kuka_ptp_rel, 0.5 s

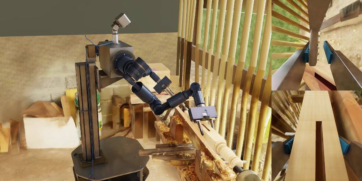R joints 134 -102 102 76 -69 -108 -111, 425 -671 168, -12 -72 -68, -99 15 1, 68. L joints -113 -74 148 -91 -24 38 56, 620 120 99, 48 -63 -61, -71 12 -69, 27. Torso joints 552. Base. Head -5 51. Camera -444 -1748 914, 34 88 -34, 93 -36 0

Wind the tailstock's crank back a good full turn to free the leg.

R: GRIP(26.8)
L: PTP_REL {A1 -13.56, A2 -5.87, A3 -2.92, A4 13.21, A5 -30.56, A6 27.39, A7 1.36}
L: GRIP(25.5)
